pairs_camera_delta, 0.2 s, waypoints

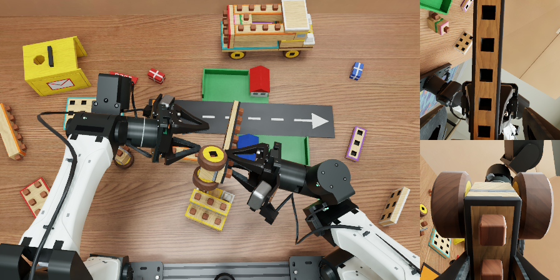R 36 39 678, -97 -25 -1, 19 -71 -68, 31. L -22 -5 702, 95 8 29, 26 -71 -66, 62. Camera 908, 1 -34 -94

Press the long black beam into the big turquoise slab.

R: position x=+0 y=+0 z=+0 grip=-13 | L: position x=+6 y=+12 z=-7 rotation rx=-0.6 ry=+5.3 rz=+0.2 grip=-1
